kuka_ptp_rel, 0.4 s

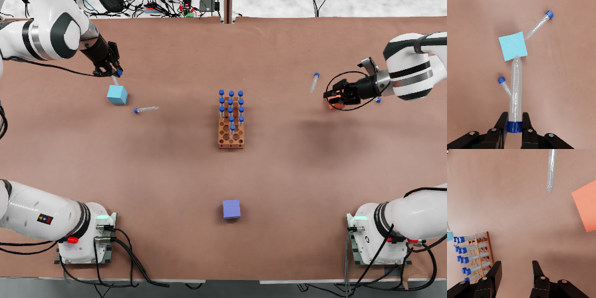R joints 15 2 -14 -147 71 133 -44, 448 -378 147, 14 68 -72, -18 -70 -70, 42. L joints -18 -5 7 -133 -9 133 -76, 505 410 240, 6 -14 -99, 94 -33 11, 21. Camera -91 18 1045, 35 1 -94, 0 -100 -1

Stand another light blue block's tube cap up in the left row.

R: PTP_REL {A1 -3.63, A2 2.92, A3 -3.25, A4 2.74, A5 -3.03, A6 -3.58, A7 -14.08}
R: GRIP(41.7)
L: PTP_REL {A1 -2.26, A2 0.24, A3 -0.94, A4 -1.01, A5 -9.25, A6 0.28, A7 -0.05}
L: GRIP(0.0)
